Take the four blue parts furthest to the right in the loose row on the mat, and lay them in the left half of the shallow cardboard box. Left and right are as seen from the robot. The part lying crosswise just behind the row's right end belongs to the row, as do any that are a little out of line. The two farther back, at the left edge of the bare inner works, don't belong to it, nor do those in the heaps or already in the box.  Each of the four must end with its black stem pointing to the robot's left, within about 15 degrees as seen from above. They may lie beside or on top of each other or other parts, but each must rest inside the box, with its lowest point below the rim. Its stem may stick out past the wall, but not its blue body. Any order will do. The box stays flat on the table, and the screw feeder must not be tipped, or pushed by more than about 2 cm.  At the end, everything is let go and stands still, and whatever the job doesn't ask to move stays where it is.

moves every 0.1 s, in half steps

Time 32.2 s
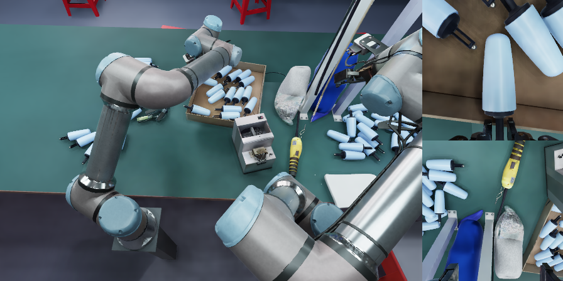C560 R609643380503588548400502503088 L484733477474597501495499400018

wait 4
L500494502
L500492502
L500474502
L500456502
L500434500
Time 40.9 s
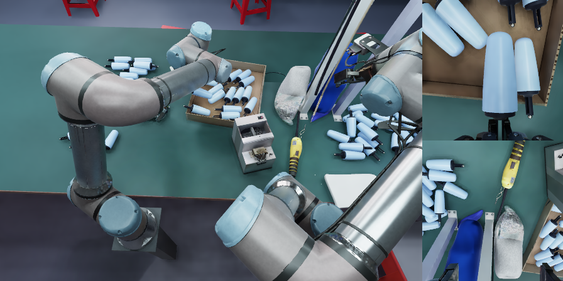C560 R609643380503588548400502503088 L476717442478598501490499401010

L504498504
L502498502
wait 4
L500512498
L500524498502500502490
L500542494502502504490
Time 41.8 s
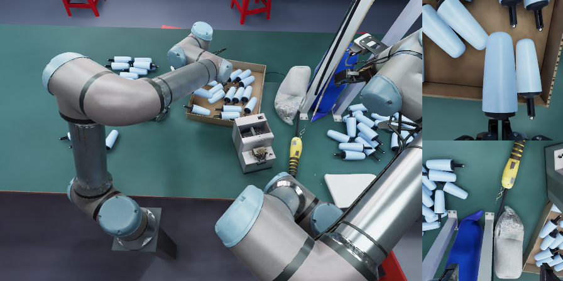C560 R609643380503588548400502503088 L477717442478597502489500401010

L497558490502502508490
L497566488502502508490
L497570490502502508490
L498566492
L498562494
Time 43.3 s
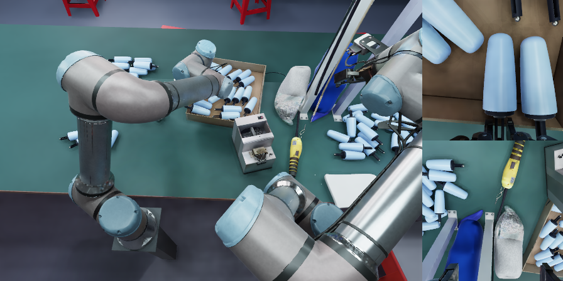C560 R609643380503588548400502503088 L476733440473596504488501401017

hold
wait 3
L502496502
L502492502
L500478500
L500464500
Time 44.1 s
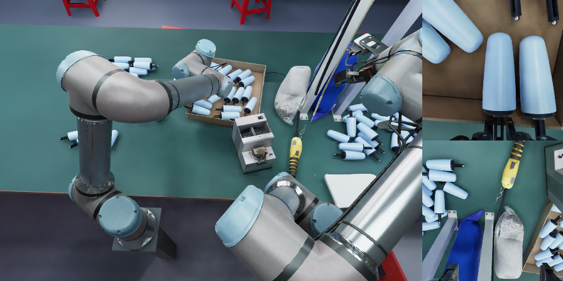C560 R609643380503588548400502503088 L476732440473596503488500401017

L500436500
L500412502
L497380522501498490500
L494354544499494482500
L490332573499492472516
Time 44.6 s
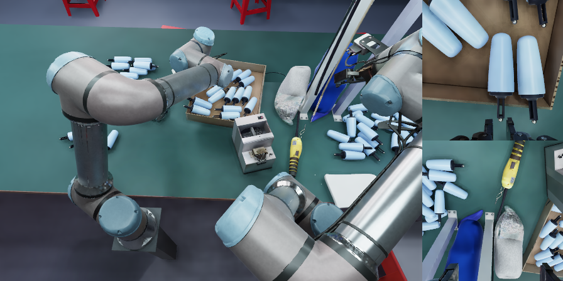C560 R609643380503588548400502503088 L476718443476597502489500401017

L487318595498490464516
L483330605498488460540
L483348609498488458540
L486390585498490466540
L489424561499494476540
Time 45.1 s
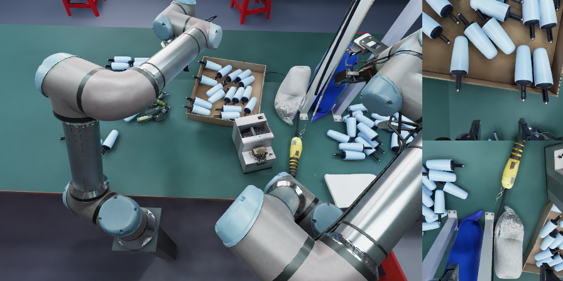C560 R609643380503588548400502503088 L474695457495600500495500400051

L492454536499496486540
L495476518500498492530
L498488508500500496522
L500496504500500498516
L500498502500500500505
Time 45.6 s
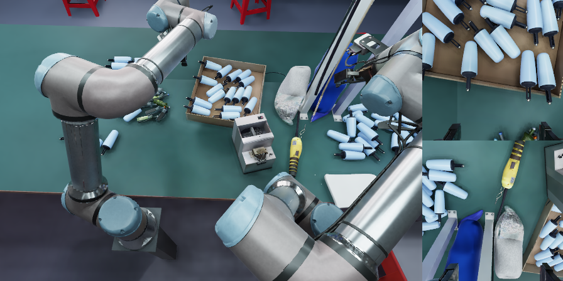C560 R609643380503588548400502503088 L474690461500600500496500400087

hold
hold
hold
hold
hold
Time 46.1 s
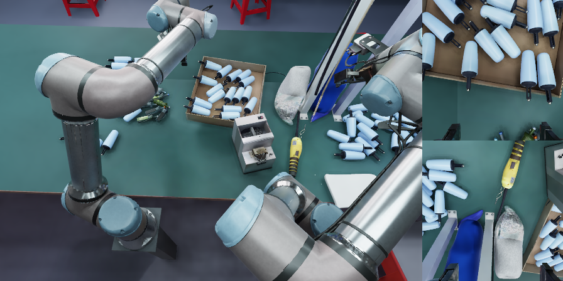C560 R609643380503588548400502503088 L473690461500600500496500400087

hold
hold
hold
hold
hold
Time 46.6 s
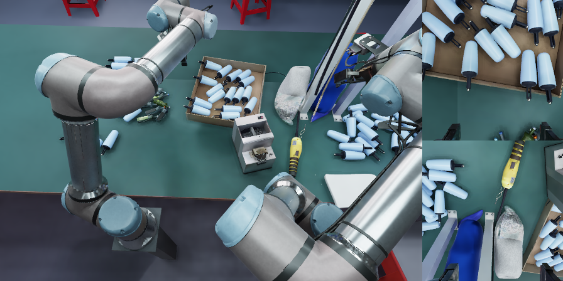C560 R609643380503588548400502503088 L474690461500600500496500400087

hold
hold
hold
hold
hold
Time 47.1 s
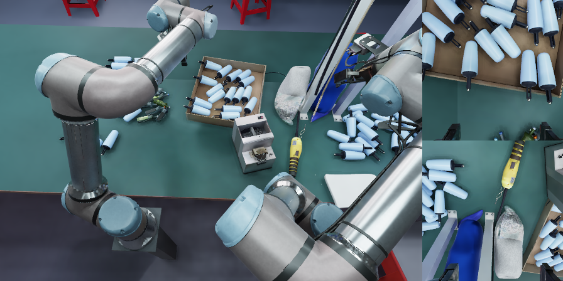C560 R609643380503588548400502503088 L474690461500600500496500400087

done
